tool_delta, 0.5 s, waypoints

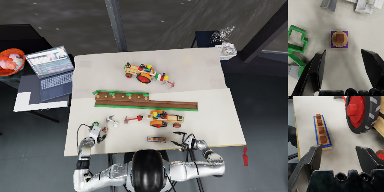R 172 976 104, -89 33 31, 33 -2 95, 53. L -297 992 131, 28 82 51, 88 -1 -47, 53. Camera 1031, -2 93 37, 100 2 0

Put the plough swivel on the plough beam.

R495495499500499503501 L502495497502501500501
